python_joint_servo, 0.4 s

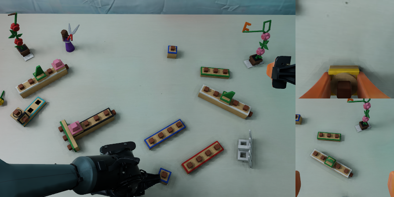R joints -6 58 -65 3 63 -2, 264 -309 313, 64 -3 -77, -5 -100 0, 100. L joints -71 102 -50 -3 43 -76, 99 32 19, 0 1 -100, 14 -99 -1, 30. Camera -11 -3 706, 48 -3 -88, -2 -100 2
right.servo_j([-0.100, 1.016, -1.127, 0.045, 1.091, -0.030])
right.gripper.move(0.100)
left.servo_j([-1.243, 1.772, -0.871, -0.048, 0.746, -1.320])
left.gripper.move(0.030)

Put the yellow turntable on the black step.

left.servo_j([-1.191, 1.690, -0.978, -0.042, 0.921, -1.188])
left.gripper.move(0.000)
